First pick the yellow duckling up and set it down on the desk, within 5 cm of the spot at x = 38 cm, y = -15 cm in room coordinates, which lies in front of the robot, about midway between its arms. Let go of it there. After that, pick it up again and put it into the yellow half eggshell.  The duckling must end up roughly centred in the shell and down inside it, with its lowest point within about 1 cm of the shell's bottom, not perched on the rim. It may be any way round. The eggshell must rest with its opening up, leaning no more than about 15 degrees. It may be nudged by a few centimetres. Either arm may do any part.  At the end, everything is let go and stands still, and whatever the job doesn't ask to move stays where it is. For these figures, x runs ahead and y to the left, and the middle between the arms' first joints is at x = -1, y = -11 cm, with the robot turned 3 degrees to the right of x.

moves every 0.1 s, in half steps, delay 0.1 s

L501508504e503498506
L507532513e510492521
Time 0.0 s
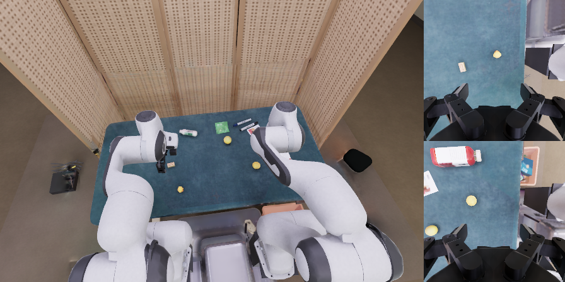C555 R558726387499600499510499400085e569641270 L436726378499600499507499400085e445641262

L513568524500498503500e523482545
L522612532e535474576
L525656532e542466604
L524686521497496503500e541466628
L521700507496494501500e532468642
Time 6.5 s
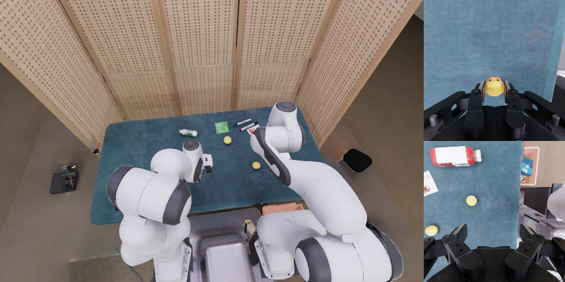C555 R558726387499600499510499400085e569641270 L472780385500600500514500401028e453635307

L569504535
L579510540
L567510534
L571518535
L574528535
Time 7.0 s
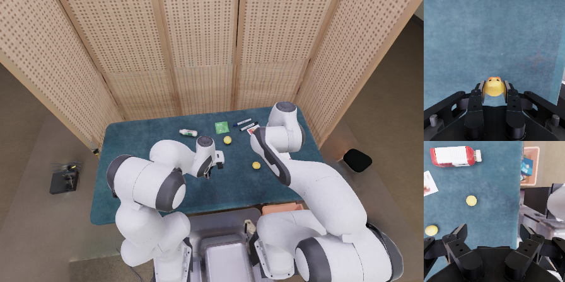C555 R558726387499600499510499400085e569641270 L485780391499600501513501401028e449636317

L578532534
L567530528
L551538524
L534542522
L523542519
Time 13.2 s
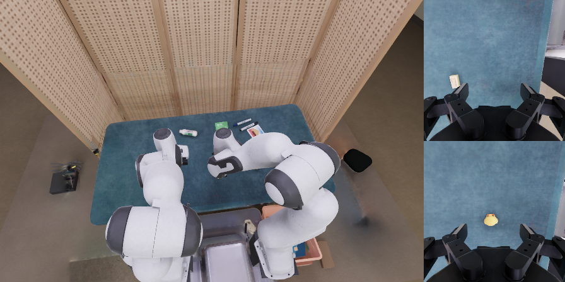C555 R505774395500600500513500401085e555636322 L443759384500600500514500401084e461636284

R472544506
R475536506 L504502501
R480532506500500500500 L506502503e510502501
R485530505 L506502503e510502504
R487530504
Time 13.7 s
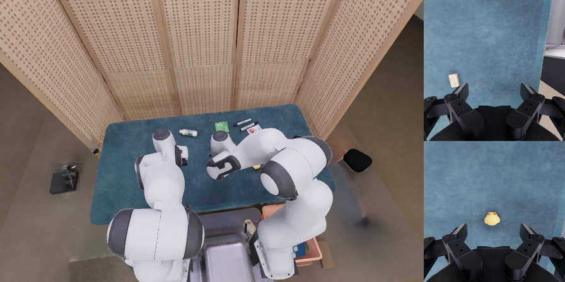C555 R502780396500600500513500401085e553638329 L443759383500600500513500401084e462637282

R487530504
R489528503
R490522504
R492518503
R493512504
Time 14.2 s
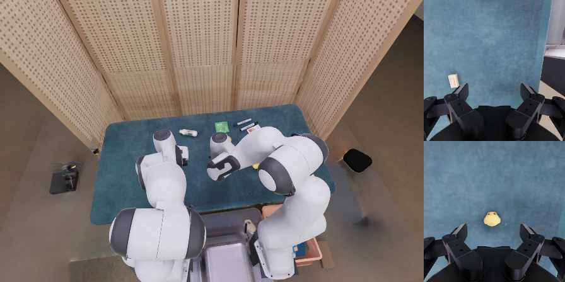C555 R501783396500600500513499401085e552639331 L443759383500600500513500401084e463637283

R493510504
R494510506
R493510504
R496510504
R497508503
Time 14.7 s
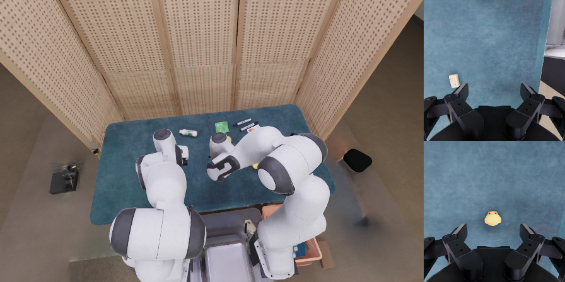C555 R501784396500600500513500401085e552639332 L443759383500600500513500401084e463637283

R499506501
hold
hold
hold
hold
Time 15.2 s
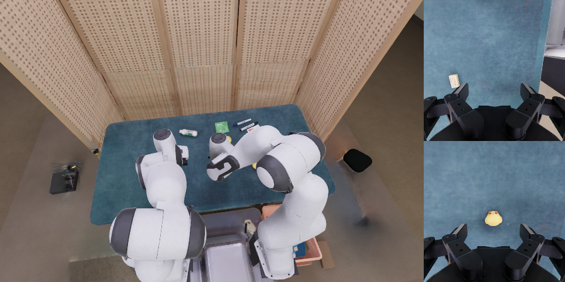C555 R500785397500600500513500401085e551640334 L443759383500600500513500401084e463637283

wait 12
R503510500501498501479
R503522500500498500479
R504534499500498500483
R504544499499500501492
R501546496
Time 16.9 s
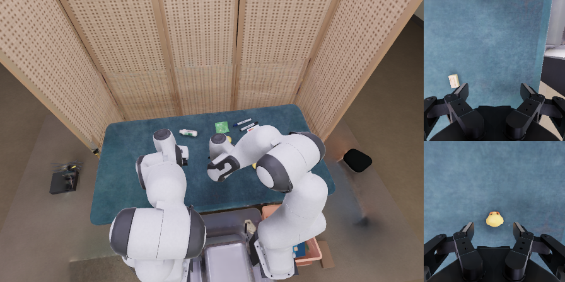C555 R501786397501600501514501401064e551640335 L443759383500600500513500401084e463637283

R501544496
R500538497
R499534499
R499532499
R497530500
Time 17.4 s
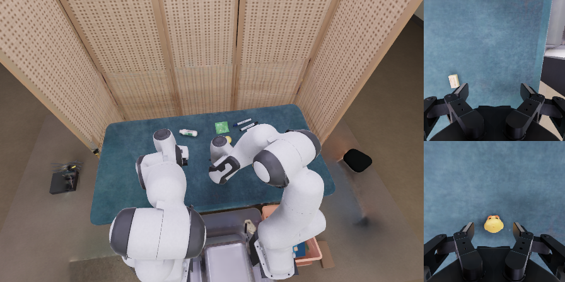C555 R501791397500600500513500401064e550642339 L443759383500600500513500401084e463637283

R497524500
R497520500
R496516501
R497512503
R497512503500500500482
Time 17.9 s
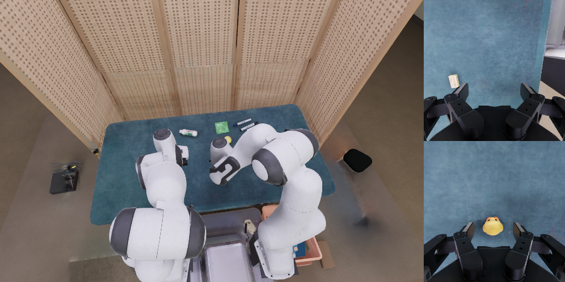C555 R501793396500600500513500401064e549643340 L443759383500600500513500401084e463637283

R497512503500500500482
R496512501500500500460
R496508501499500501460
R497504503499500501460
R499502504500500500468
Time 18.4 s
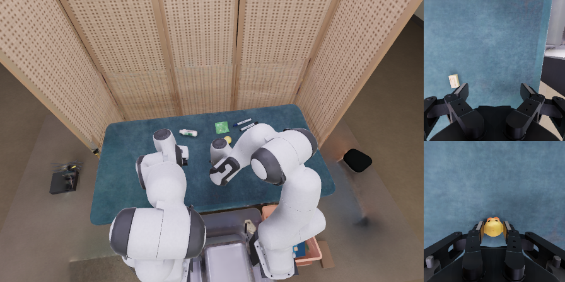C555 R501795396500600500514500401030e549644341 L443759383500600500513500401084e463637283

R499500504500500500472
R499500504500500500472
R499500504500500500472
R499500504
R499500504
R499500504
R499500504
R499500504
R501486504
R506472506
R530452512
R555434517
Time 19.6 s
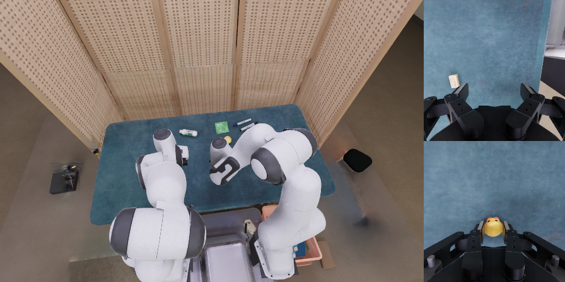C555 R501794397500600501513501401028e549644341 L443759383500600500513500401084e463637283

R584430520
R602434515
R603446505
R605460498
R603468497
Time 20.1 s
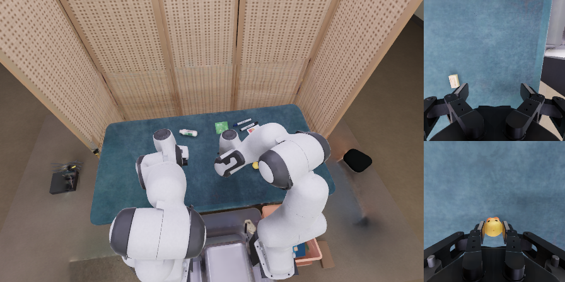C555 R513786404499600502512502401028e554640335 L443759383500600500513500401084e463637283

R602474498
R603478499
R605480501
R600482499
R599484501
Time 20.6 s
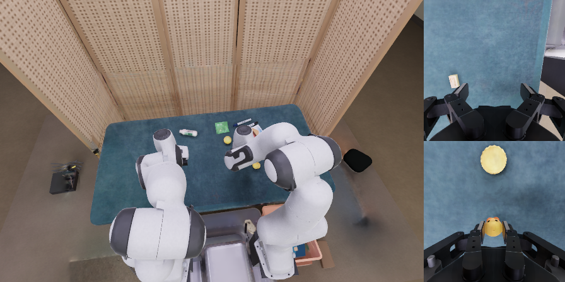C555 R531784409500600502512502401028e559638333 L443759383500600500513500401084e463637283

R598488500
R592488500
R566490492
R555492492
R545494491
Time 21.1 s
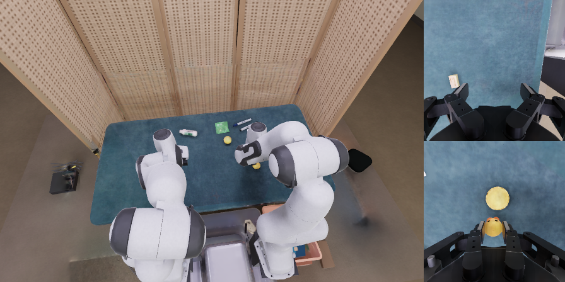C555 R547784413501600502512502401028e562638333 L443759383500600500513500401084e463637283

R542496491
R541496492
R535498492
R530498492
R520498491
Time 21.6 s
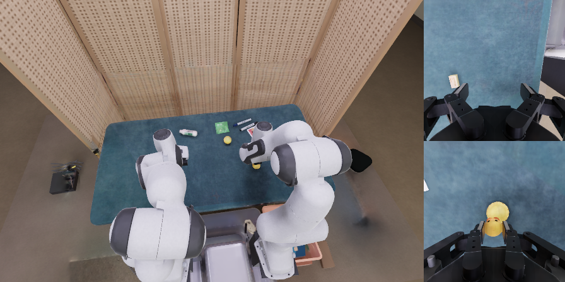C555 R554784414501600502513502401028e564638333 L443759383500600500513500401084e463637283

R515502493
R515506493
R517508494
R520510497
R516506498
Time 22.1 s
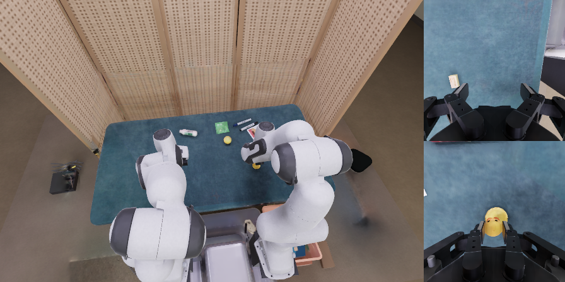C555 R557785413501600501513501401028e565638334 L443759383500600500513500401084e463637283

R510504501
R506500500
hold
hold
hold
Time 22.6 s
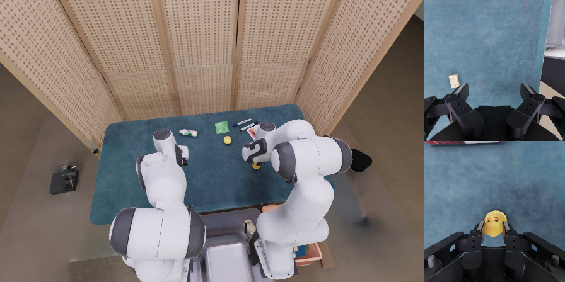C555 R558786413501600500513500401028e565639335 L443759383500600500513500401084e463637283

hold
hold
hold
R496498499
R494498500
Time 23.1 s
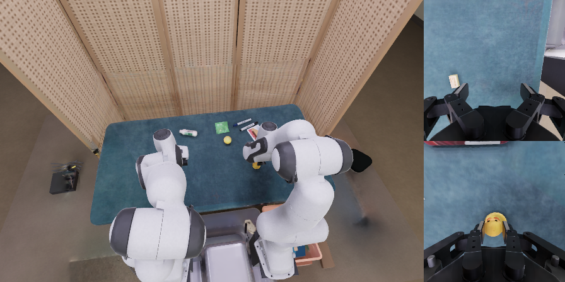C555 R559786413500600500513500401028e565639335 L443759383500600500513500401084e463637283

R496498499
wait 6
R499508496
R498516493
R498530493
R497544492
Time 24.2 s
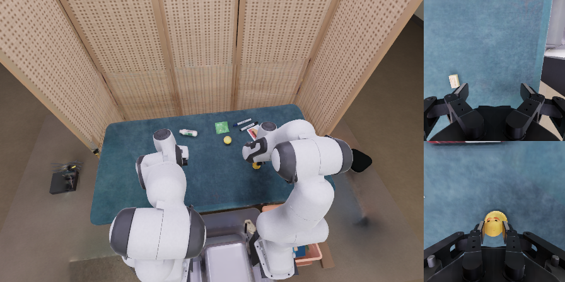C555 R558786413500600500514500401028e565639335 L443759383500600500513500401084e463637283

R498546493
R498544493
R500532494
R501522496
R501514499
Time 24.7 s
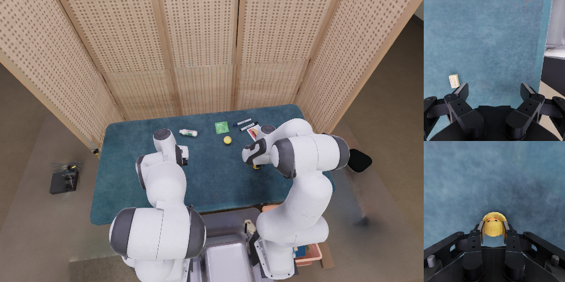C555 R558791412499600500514500401028e566641339 L443759383500600500513500401084e463637283

R503510500
R503508500
R503510500
R503510500
R503508500
R503506500499500499522
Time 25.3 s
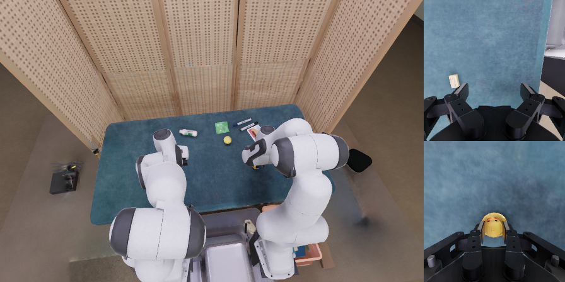C555 R558792412499600500514500401028e566641340 L443759383500600500513500401084e463637283

R501502501499500499522
R499498501500500500522
R497496503500500500514
R497482503500500500505
R497468503
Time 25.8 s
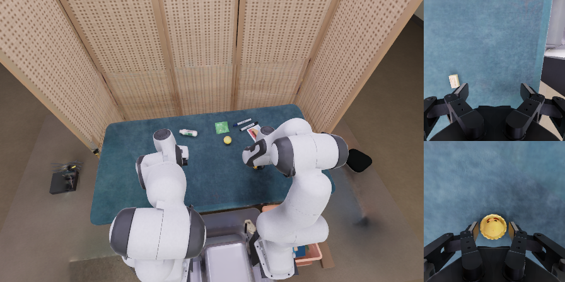C555 R558793412500600500514500401050e566641341 L443759383500600500513500401084e463637283

R500434500500500500518
R500402494497502500518
R500376492497502500531
R497362489499500501522
R494394483499498501513
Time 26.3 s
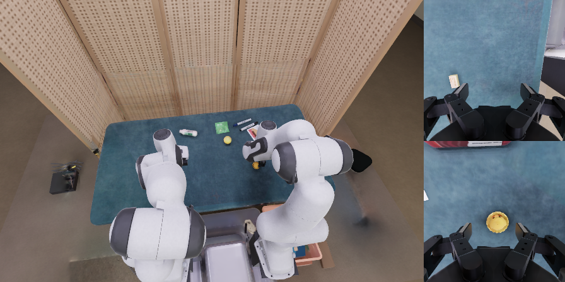C555 R559782415501600501512501401076e565638333 L443759383500600500513500401084e463637283

R493432479
R492468476496496504500
R494492475493498504500
R494500475493498504500
R494500480
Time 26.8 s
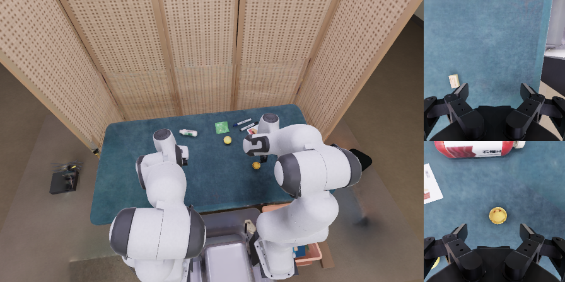C555 R559771414501600501512501401085e565635323 L443759383500600500513500401084e463637283

R497496489
R500492494
R503492497
R506494500
R506498500
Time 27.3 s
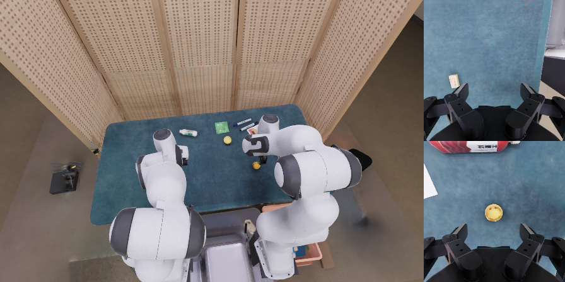C555 R558771412500600499513499401085e564635322 L443759383500600500513500401084e463637283

hold
hold
hold
hold
hold
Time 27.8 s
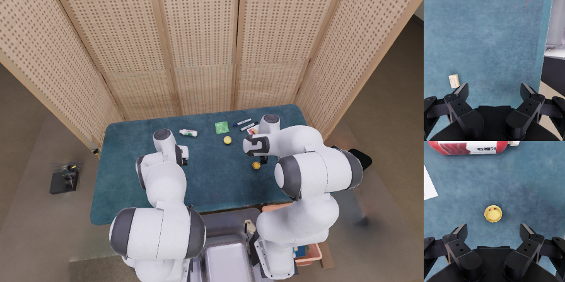C555 R558771412500600500513500401085e564635321 L443759383500600500513500401084e463637283

hold
hold
hold
hold
hold
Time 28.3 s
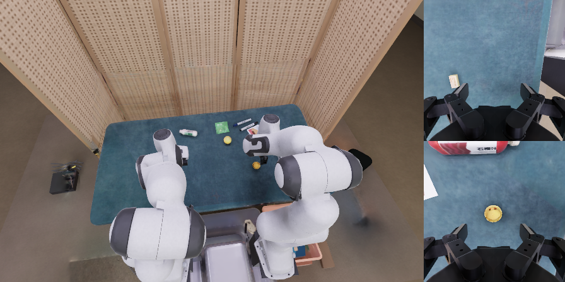C555 R558771412500600500513500401085e564635321 L443759383500600500513500401084e463637283

hold
hold
hold
hold
hold
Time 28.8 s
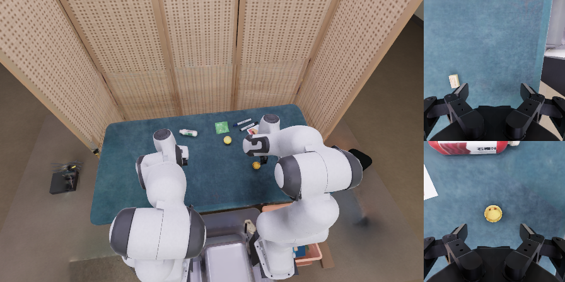C555 R558771412500600500513500401085e564635321 L443759383500600500513500401084e463637283

done
